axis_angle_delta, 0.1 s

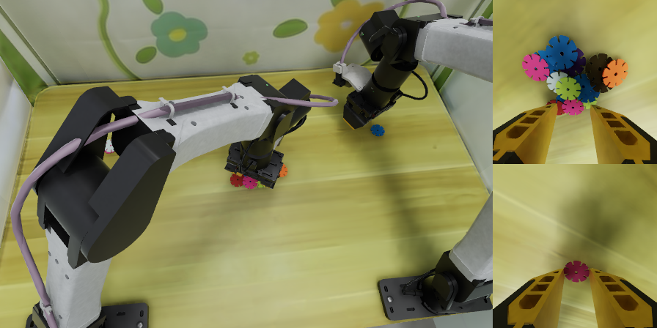R 377 -252 41, 5 1 -100, 52 -85 2, 31. L 259 3 25, 0 0 -100, -48 -88 0, 44. Camera -5 69 621, 44 -8 -90, -9 -99 5

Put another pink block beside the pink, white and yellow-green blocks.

right position: -1.5 -0.2 -2.3; rotation: -0.12 0.99 0.00 3.7; gripper: 2.6
left position: -0.6 0.5 -1.0; rotation: 0.48 0.67 -0.56 1.8; gripper: 4.5
